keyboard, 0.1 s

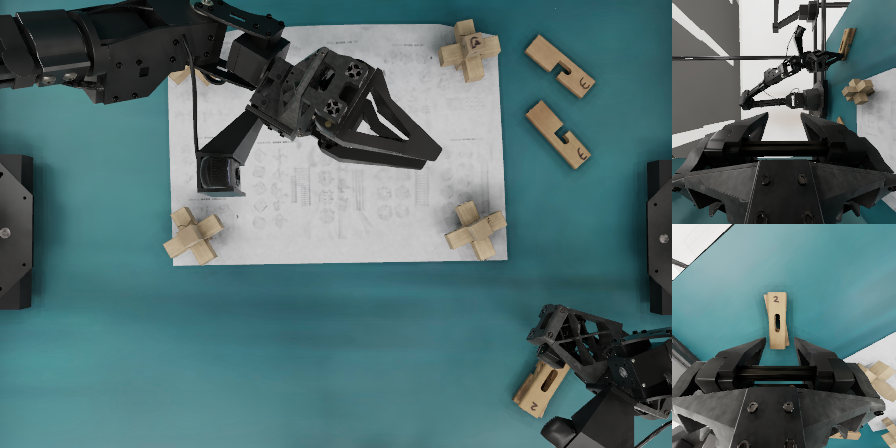R 270 663 -146, -14 97 -22, -83 1 56, 47. L 65 464 71, 86 0 -51, 0 100 0, 55. Camera 698, 0 100 2, 100 0 0

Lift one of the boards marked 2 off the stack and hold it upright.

-
